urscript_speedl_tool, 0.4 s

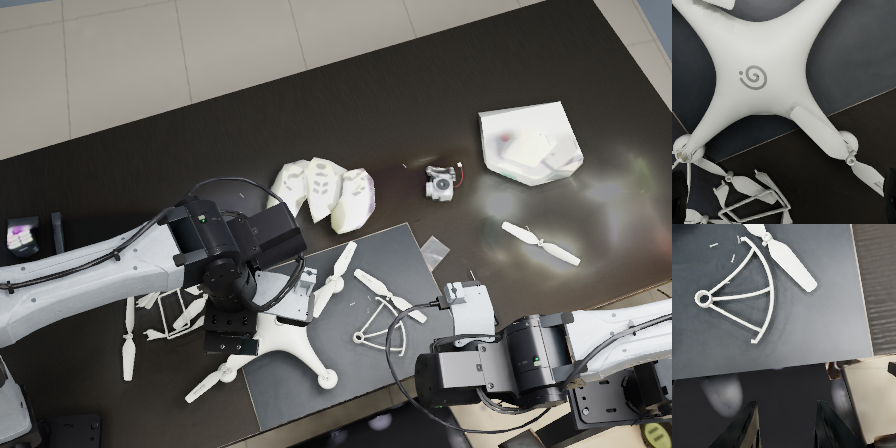R 143 888 230, -25 90 37, 96 18 21, 28. L -126 875 283, 7 100 -2, -7 -1 -100, 97. Camera 1010, -1 90 43, 100 1 0

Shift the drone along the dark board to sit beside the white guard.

speedl(in_tool([0.000, 0.000, 0.000, 0.00, 0.00, 0.00]), a=5) # right
rq_move(182) # right
speedl(in_tool([-0.001, 0.000, -0.001, 0.00, 0.00, 0.00]), a=5) # left
rq_move(1) # left
